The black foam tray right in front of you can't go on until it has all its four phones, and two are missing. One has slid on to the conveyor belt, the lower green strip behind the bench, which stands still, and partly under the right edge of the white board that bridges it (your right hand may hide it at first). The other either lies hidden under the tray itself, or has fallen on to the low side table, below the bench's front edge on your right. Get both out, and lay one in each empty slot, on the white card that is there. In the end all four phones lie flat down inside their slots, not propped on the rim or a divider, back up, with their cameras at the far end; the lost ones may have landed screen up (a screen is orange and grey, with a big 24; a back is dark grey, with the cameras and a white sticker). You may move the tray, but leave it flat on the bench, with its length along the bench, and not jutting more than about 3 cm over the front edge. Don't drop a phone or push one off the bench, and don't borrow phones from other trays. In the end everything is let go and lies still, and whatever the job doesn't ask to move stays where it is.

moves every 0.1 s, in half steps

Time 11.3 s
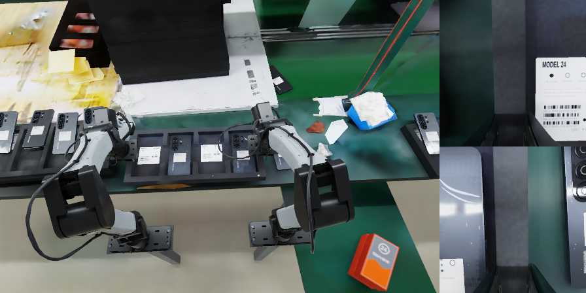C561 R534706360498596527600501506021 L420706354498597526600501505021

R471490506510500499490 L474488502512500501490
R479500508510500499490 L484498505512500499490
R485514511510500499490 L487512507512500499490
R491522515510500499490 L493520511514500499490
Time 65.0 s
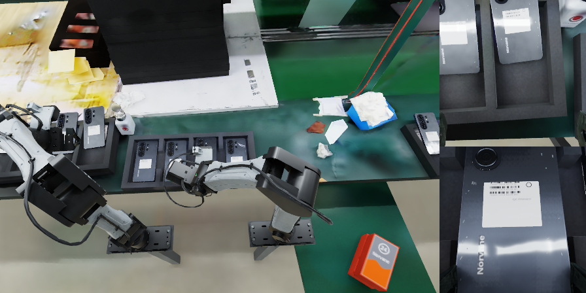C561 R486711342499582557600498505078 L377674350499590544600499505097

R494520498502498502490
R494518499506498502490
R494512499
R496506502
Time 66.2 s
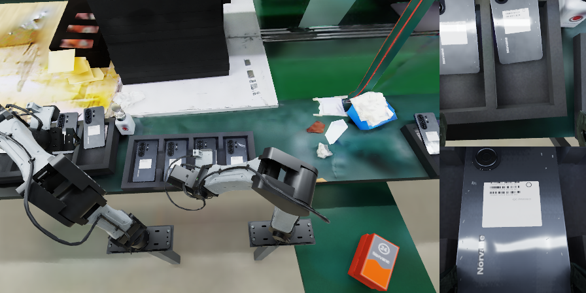C561 R485714342497580559600499506078 L377674350499590544600499505097

R500502500498500498508
R500500500498500500507
R494502498
R494502498
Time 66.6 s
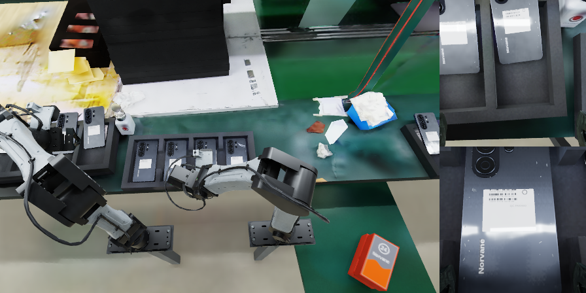C561 R486714342499580560600498505086 L377674350499590544600499505097

R494502498
R494474498
R494448498
R490418501494498501500
R490398503492498501500
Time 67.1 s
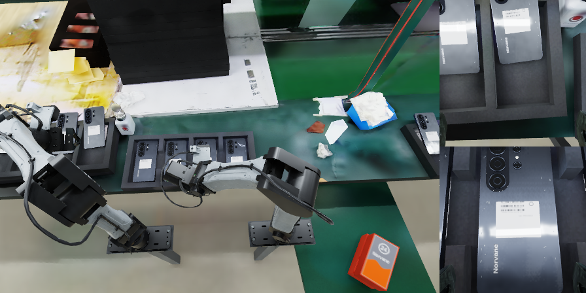C561 R483706343497579561600500505086 L377674350499590544600499505097

R488384505484498499506
R494384505475496492506
R498388504469496487508
R502400498467494485505
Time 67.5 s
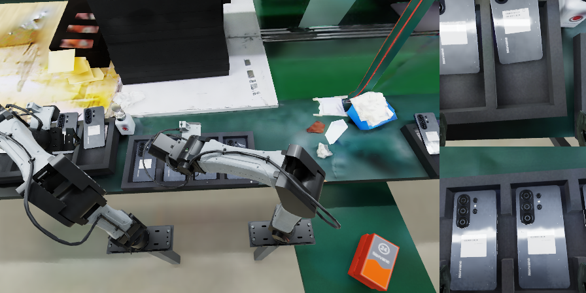C561 R476685348492581559600507505093 L377674350499590544600499505097

R513436489468494479505
R520462482468492477500
R526490476474494480500
R526506476477494482500
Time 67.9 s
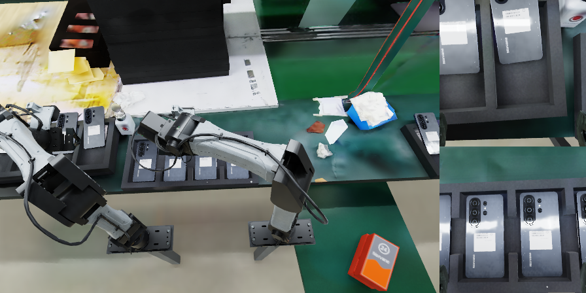C561 R474673349494586551600504506097 L377674350499590544600499505097

R526516476483496487500
R520514482487496491500
R515510487489498493500
R513508487489498493500
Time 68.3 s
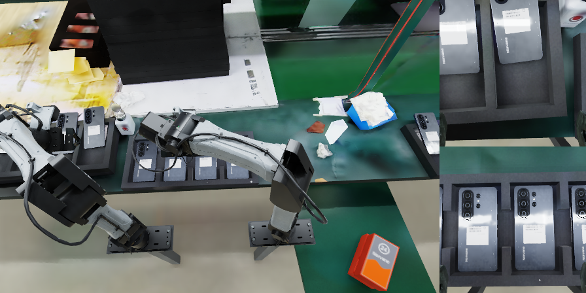C561 R475674348496588548600501506097 L377674350499590544600499505097

R511506491490498495500
R505504492494498498500
hold
hold
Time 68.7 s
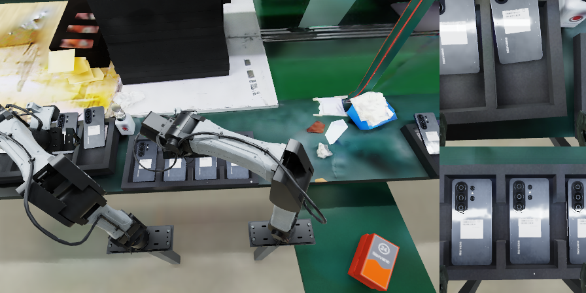C561 R476675347498589545600499507097 L377674350499590544600499505097

hold
hold
hold
hold
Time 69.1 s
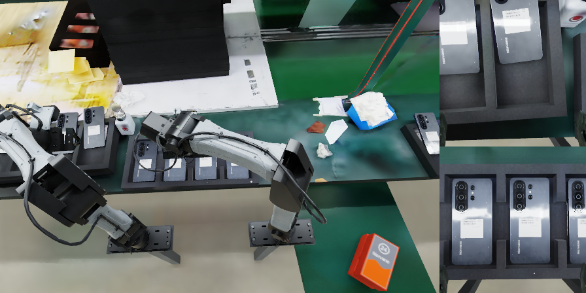C561 R476675347498589545600499507097 L377674350499590544600499505097

hold
hold
hold
hold
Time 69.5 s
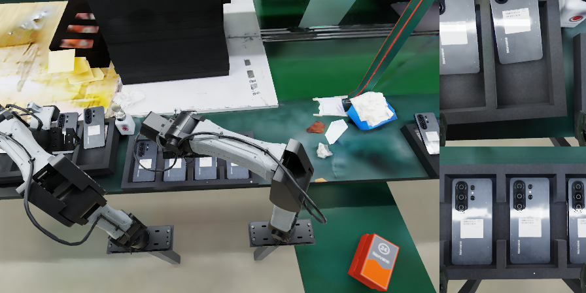C561 R476675347498589545600499507097 L377674350499590544600499505097

hold
hold
hold
hold
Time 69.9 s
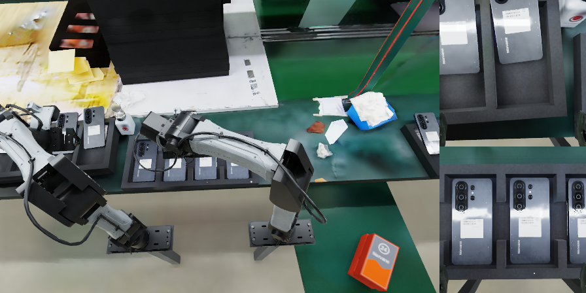C561 R476675347498589545600499507097 L377674350499590544600499505098

done
